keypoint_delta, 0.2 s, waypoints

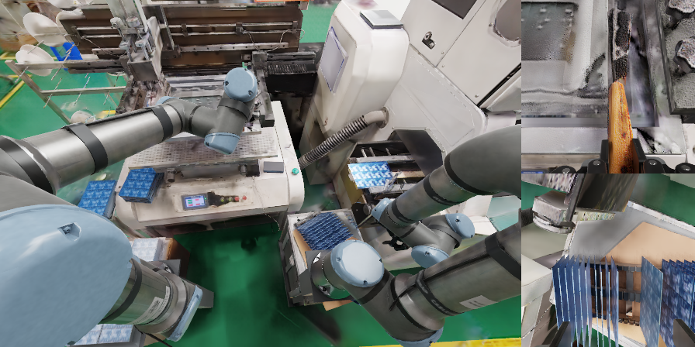R 517 864 280, -26 94 23, 47 33 -82, 88. L -62 540 590, -8 85 52, 99 0 15, 23. Camera 998, 2 83 56, 100 -2 0

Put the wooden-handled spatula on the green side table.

R500500500502501496498498504 L498497497478499497523499503
